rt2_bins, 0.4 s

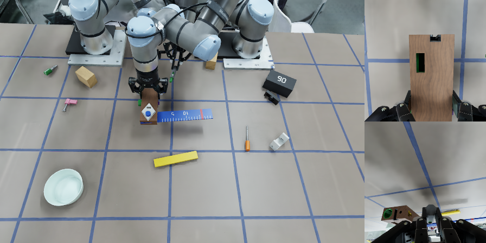R 224 11 113, 70 -18 -69, 26 97 0, 18. L 362 -87 92, 0 0 -100, -1 100 0, 63. Camera 891 -2 803, -51 5 -86, 1 100 5

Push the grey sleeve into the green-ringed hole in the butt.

0 128 128 128 128 128 128 255 169 113 155 127 127 96 188
